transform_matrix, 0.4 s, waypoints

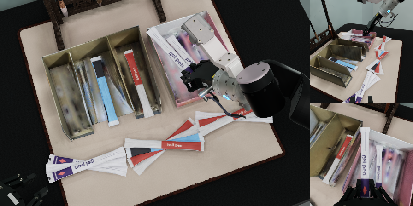R 527 -132 98, 57 25 -78, 41 -91 0, 17. L 365 228 147, 40 -79 -47, -89 -46 1, 28. Camera 179 49 1000, 31 -9 -95, -28 -96 0
right matrix: 0.714 0.411 0.567 0.527 0.323 -0.912 0.254 -0.132 0.621 0.002 -0.784 0.098; gripper: 0.017
left matrix: 0.222 -0.888 0.402 0.365 -0.412 -0.459 -0.787 0.228 0.884 0.009 -0.468 0.147; gripper: 0.028

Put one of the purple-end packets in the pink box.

right matrix: 0.724 0.353 0.593 0.533 0.275 -0.936 0.221 -0.140 0.633 0.003 -0.774 0.091; gripper: 0.013
left matrix: 0.221 -0.889 0.401 0.365 -0.413 -0.458 -0.787 0.228 0.884 0.009 -0.468 0.147
